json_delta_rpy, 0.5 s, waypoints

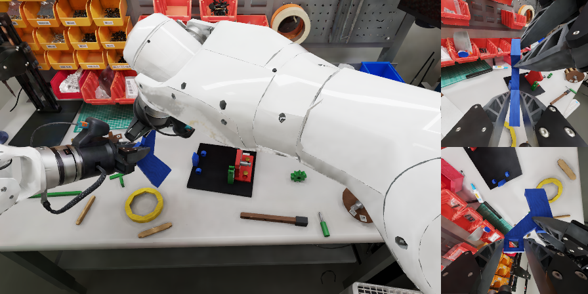R 503 245 279, 47 40 -79, -84 47 -26, 34. L 470 258 213, 70 -53 -48, -52 -84 17, 12. Camera 85 38 672, 67 7 -74, 10 -99 0

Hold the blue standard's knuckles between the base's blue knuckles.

{"right": {"position": {"x": 0.2, "y": -0.1, "z": 0.1}, "rotation": {"roll": 0.0, "pitch": -0.1, "yaw": 0.0}, "grip": 0.54}, "left": {"position": {"x": -0.2, "y": -1.6, "z": 1.4}, "rotation": {"roll": 0.0, "pitch": 0.1, "yaw": 0.0}, "grip": 0.00}}
